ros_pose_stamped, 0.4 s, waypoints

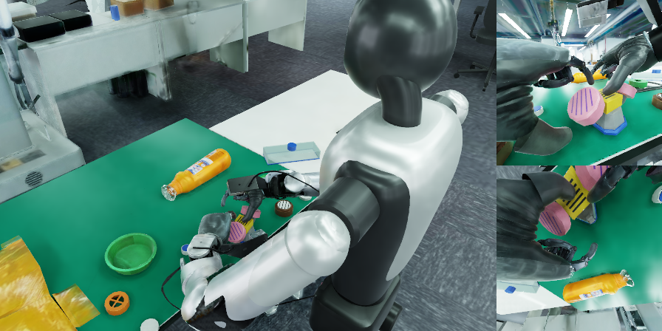R 432 14 90, 9 64 -77, 99 -13 1, 82, tips 36 85 126, 40 165 138, 23 110 67, 1 114 69, -21 114 67. L 372 69 71, 13 -56 -82, -72 51 -47, 80, tips 63 -78 138, 76 -157 141, 47 -101 73, 25 -111 71, 5 -114 70. Camera -179 653 886, 53 -62 -58, -76 -65 0
right_pose: {position: {x: 0.4321, y: 0.0139, z: 0.0902}, orientation: {x: -0.707, y: -0.619, z: -0.261, w: 0.222}}
right_gripper: {position: 0.0817}
right_thumb: {thumb_x: 0.0359, thumb_y: 0.0850, thumb_z: 0.1261}
right_index: {index_x: 0.0396, index_y: 0.1651, index_z: 0.1383}
right_middle: {middle_x: 0.0232, middle_y: 0.1102, middle_z: 0.0673}
right_ring: {ring_x: 0.0007, ring_y: 0.1140, ring_z: 0.0686}
right_little: {little_x: -0.0207, little_y: 0.1144, little_z: 0.0673}
left_pose: {position: {x: 0.3723, y: 0.0689, z: 0.0715}, orientation: {x: 0.395, y: -0.867, z: 0.296, w: 0.061}}
left_gripper: {position: 0.0802}
left_thumb: {thumb_x: 0.0631, thumb_y: -0.0783, thumb_z: 0.1375}
left_index: {index_x: 0.0760, index_y: -0.1568, index_z: 0.1410}
left_middle: {middle_x: 0.0469, middle_y: -0.1011, middle_z: 0.0725}
left_ring: {ring_x: 0.0254, ring_y: -0.1109, ring_z: 0.0714}
left_little: {little_x: 0.0045, little_y: -0.1143, little_z: 0.0702}

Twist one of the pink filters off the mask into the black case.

right_pose: {position: {x: 0.4307, y: 0.0115, z: 0.0841}, orientation: {x: -0.709, y: -0.618, z: -0.256, w: 0.222}}
right_gripper: {position: 0.0867}
right_thumb: {thumb_x: 0.0360, thumb_y: 0.0854, thumb_z: 0.1260}
right_index: {index_x: 0.0396, index_y: 0.1648, index_z: 0.1383}
left_pose: {position: {x: 0.3723, y: 0.0665, z: 0.0692}, orientation: {x: 0.393, y: -0.869, z: 0.295, w: 0.058}}
left_gripper: {position: 0.0513}
left_thumb: {thumb_x: 0.0734, thumb_y: -0.1046, thumb_z: 0.1236}
left_index: {index_x: 0.0736, index_y: -0.1487, index_z: 0.1411}
